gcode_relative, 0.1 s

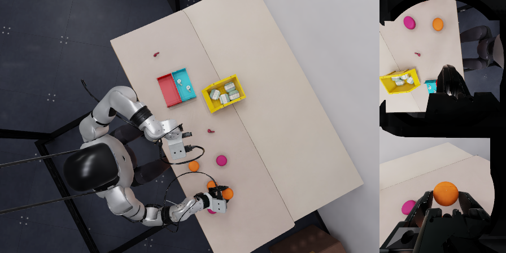R 352 -307 89, 86 -19 -48, -31 -94 -18, 49. L 256 -18 204, 0 -21 -98, -99 15 -4, 0. Camera 290 -60 1077, 3 8 -100, 92 -40 0

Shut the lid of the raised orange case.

T1 G91 G1 X3.8 Y-5.4 Z-7.1 A-0.6 B1.9 C-3.3 S5.7
